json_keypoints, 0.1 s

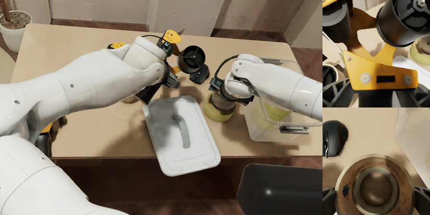R 586 -158 95, 43 -17 -89, -38 -92 -1, 83. L 552 90 197, 56 -33 -76, -54 -84 -4, 46. Camera -33 203 853, 57 -14 -81, 0 -99 17
{"right": {"points": [534.3, -137.5, 201.2, 605.8, -110.6, 95.3, 566.1, -205.9, 94.6]}, "left": {"points": [484.8, 129.4, 287.6, 534.7, 62.3, 195.4, 570.3, 117.5, 198.0]}}

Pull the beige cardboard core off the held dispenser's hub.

{"right": {"points": [534.2, -137.6, 192.4, 597.9, -130.0, 86.3, 574.0, -187.3, 86.0]}, "left": {"points": [484.8, 129.7, 287.4, 546.9, 81.6, 196.1, 558.2, 99.1, 197.0]}}
